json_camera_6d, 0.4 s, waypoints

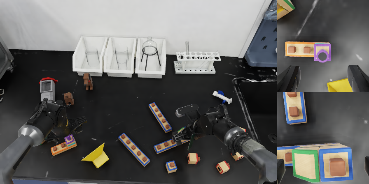R 192 164 782, -12 35 93, 93 -30 23, 92. L -261 155 729, -12 44 89, 88 -37 30, 55. Camera 766, 0 -65 -76
{"right": {"position": [0.192, 0.164, 0.782], "rotation": [-0.358, -0.887, 0.293, 0.926, -0.298, 0.231], "gripper": 0.092}, "left": {"position": [-0.261, 0.155, 0.729], "rotation": [-0.458, -0.819, 0.346, 0.880, -0.365, 0.303], "gripper": 0.055}}

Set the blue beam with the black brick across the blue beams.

{"right": {"position": [0.188, 0.168, 0.793], "rotation": [-0.366, -0.887, 0.283, 0.923, -0.306, 0.234], "gripper": 0.092}, "left": {"position": [-0.261, 0.155, 0.729], "rotation": [-0.459, -0.818, 0.347, 0.880, -0.365, 0.303], "gripper": 0.055}}
